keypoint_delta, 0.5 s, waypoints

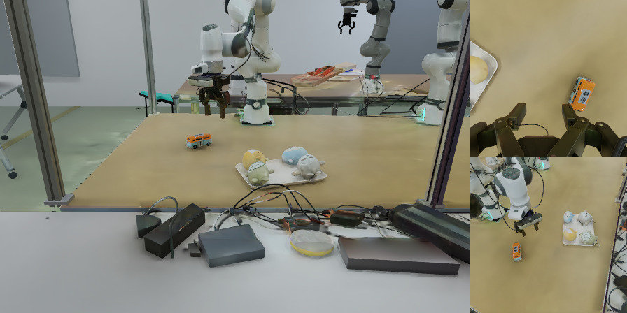R -86 379 1448, 4 100 3, -81 1 59, 65. Camera 550, 0 36 93, 100 0 0

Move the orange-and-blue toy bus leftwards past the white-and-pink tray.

R420579589471503476512500515
